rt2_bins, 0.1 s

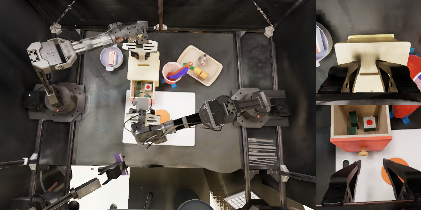R -38 53 84, 63 -2 -78, -2 -100 1, 46. L 209 78 120, 1 0 -100, -3 -100 0, 28. Camera -201 -18 1019, 20 1 -98, 3 -100 -1

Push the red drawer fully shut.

0 129 130 126 128 127 128 51 128 128 128 128 128 128 133
